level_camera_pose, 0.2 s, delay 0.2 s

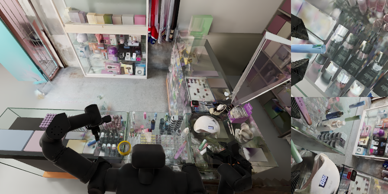R 455 936 358, -26 59 77, 94 -3 34, 95. L -402 1048 452, -17 98 -11, 54 0 -84, 39. Camera 1114, 0 77 64, 100 0 0
R614734340474559577594497534095 L399762363483598489554500416039

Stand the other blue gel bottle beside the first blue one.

L399767363482598489552500415040
